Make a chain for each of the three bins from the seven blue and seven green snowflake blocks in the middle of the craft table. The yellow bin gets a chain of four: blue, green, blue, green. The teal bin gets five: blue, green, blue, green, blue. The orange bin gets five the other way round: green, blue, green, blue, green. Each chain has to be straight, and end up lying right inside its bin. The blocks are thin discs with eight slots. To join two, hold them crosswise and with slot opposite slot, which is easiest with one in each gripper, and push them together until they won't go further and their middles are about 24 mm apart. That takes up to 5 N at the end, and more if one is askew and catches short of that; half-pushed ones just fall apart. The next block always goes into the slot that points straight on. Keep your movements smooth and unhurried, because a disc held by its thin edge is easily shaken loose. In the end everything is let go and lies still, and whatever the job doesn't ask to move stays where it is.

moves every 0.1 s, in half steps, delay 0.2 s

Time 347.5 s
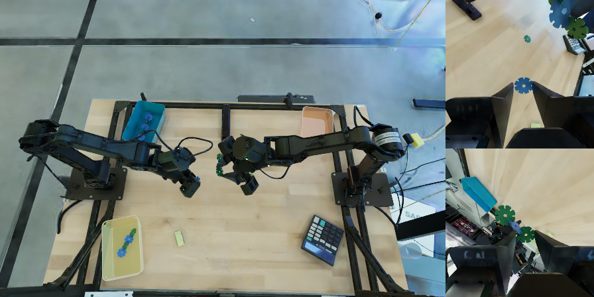C565 R499714330430572503549550429032 L483726323563578498552456427031

L571444474498500491500
L552458489
L536470494
L517486502
L508492507
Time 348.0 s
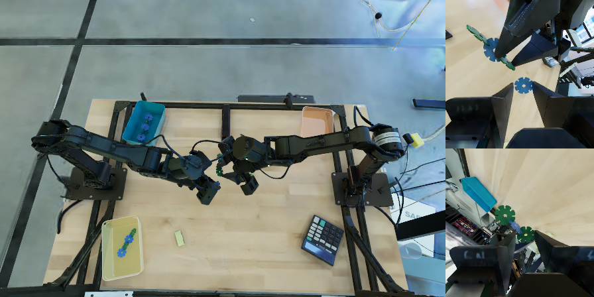C565 R499714330430572503549550429032 L498715318570571498548451427031

L502496506
L501498504
L501496504
L501498504
hold
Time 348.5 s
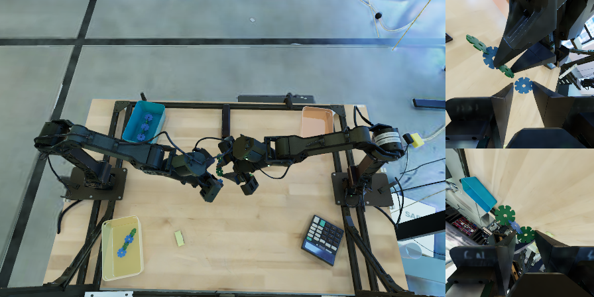C565 R499714330430572503549550429032 L499714320570571498548451428031

hold
L500496497
L500496497
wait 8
L498500504
L499498508
L500498510
L500500510
L501500507
